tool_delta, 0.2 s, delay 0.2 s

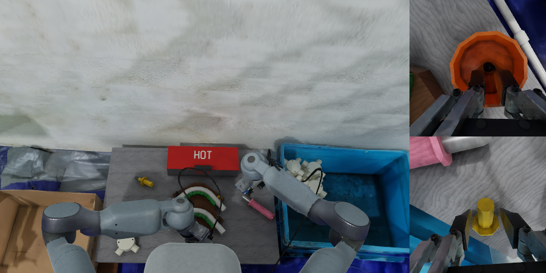R 253 1367 551, 18 97 18, -70 0 71, 39. L 18 1375 280, 25 95 -18, -56 -1 -83, 13. Camera 1555, 2 87 49, 100 -2 0

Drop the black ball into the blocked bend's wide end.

R501499486500500500501 L499499487500500500491
